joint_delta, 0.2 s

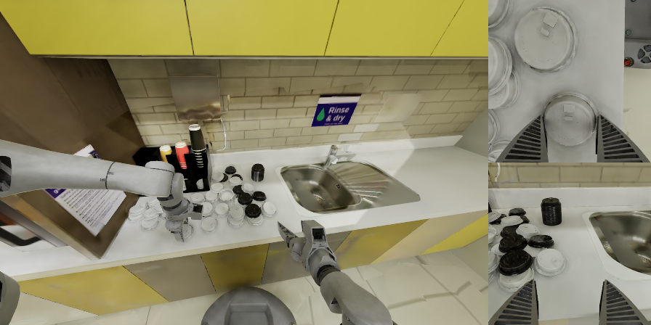R joints -110 -4 -12 -156 -5 -38 -7, 376 -166 107, 85 4 -53, 5 -100 0, 88. L joints -46 65 126 -135 -28 70 -30, 395 299 25, 11 15 -98, -99 -6 -12, 71. Base. Camera 58 25 648, 81 0 -58, 0 -100 0

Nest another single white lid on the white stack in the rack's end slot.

R500500500500500500500501 L500500500500500500500493 B500500500
